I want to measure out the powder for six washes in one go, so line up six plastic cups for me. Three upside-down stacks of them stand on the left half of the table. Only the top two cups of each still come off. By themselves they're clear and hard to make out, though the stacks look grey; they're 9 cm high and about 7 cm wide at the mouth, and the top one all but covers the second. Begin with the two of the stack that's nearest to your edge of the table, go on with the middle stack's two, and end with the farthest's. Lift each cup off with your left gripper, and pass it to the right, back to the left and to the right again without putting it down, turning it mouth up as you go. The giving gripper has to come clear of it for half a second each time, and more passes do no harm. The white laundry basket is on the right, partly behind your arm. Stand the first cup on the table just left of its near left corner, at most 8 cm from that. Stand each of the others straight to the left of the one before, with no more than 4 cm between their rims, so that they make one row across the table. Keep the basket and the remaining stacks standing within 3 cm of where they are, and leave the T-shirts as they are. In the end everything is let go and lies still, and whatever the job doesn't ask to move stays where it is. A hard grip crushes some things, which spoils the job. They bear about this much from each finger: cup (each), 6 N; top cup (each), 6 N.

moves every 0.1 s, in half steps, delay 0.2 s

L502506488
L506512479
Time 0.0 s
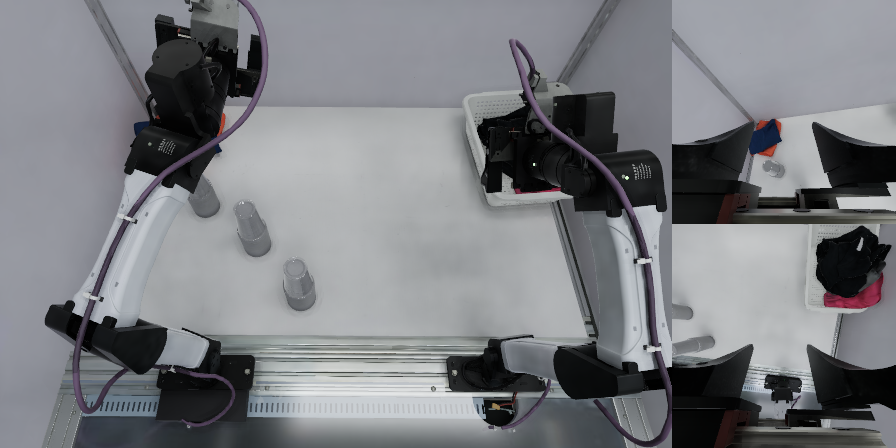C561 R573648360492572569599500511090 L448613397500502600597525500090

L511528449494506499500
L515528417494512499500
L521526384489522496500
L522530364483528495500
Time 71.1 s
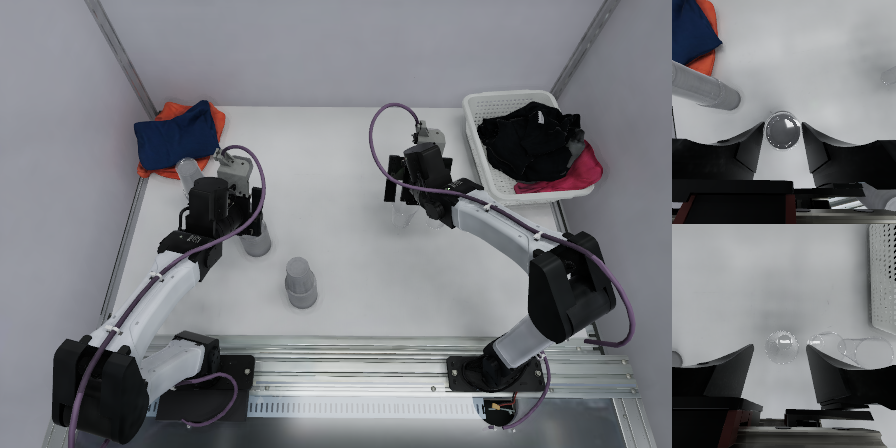C561 R540699389490567574599516499088 L447698370519558579597499477054

R455440478500498589500 L494510497498498502495
R450430483502498592500 L495496495498500502509
R448420487505498594500 L495484493
R445412488507498595500 L496460491
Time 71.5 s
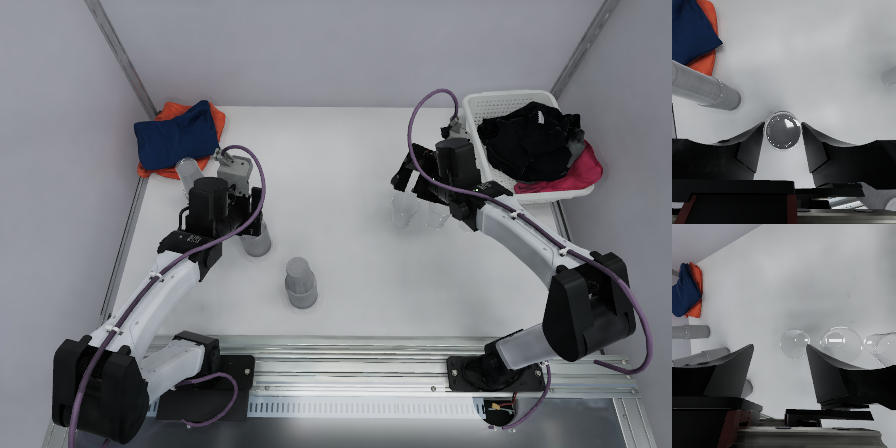C561 R539693387471561574587549494088 L447698370519558580597499477054

R445410488509498595500 L494438489
R445406488511498595500 L493412493
R447402489513498596500 L495400493
R450398487513498596500 L498388489496498499500
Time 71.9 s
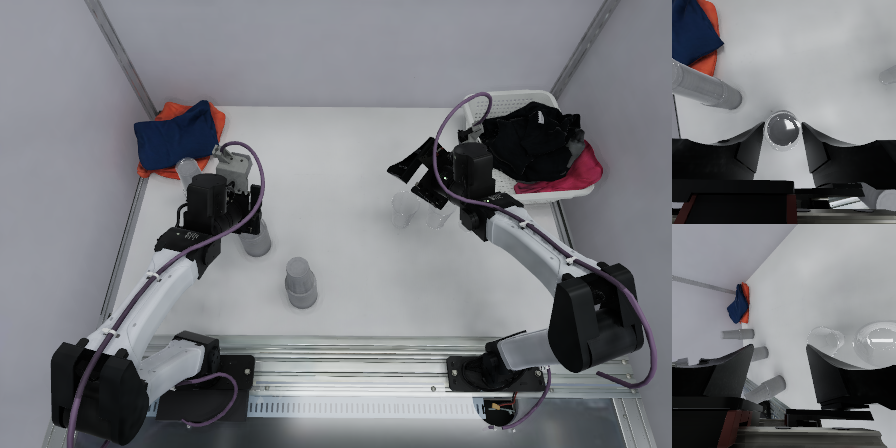C561 R533687387453544576561579492088 L447692370519557580597499477054

R451392487515498596500 L500380486492498499500
R450390487515496586500 L525402486486496475500
R448394487515496578500 L549434488482494454500
R454420484511492555500 L572482486473494434500
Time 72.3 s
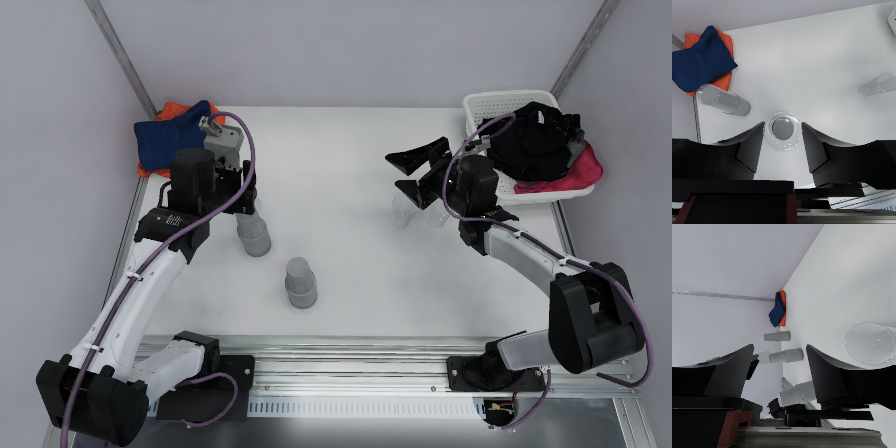C561 R528677388445520581525597493088 L448669372520552583597498477054

R471448483508494536500 L588502487471494424500
R490472486504496521500 L596498497476492417500
R496486489502496513500 L604492506481492413500
R494496487499496508500 L608494509484492410500
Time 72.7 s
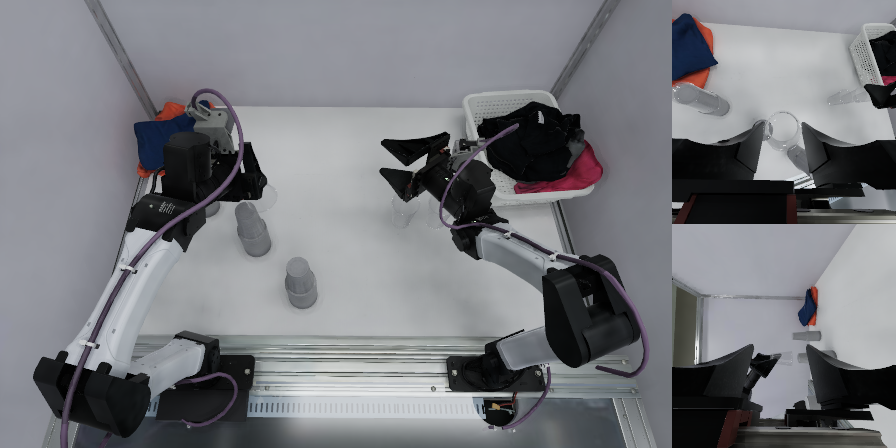C561 R523667387441504581505600498088 L457667372533551580593467483054

R494500487499496506500 L608492511486492410500
R494502487499496504500 L605486513488492408500
R494502487499494504500 L605480515490492407500
R494502487499494504500 L602472518490490407500
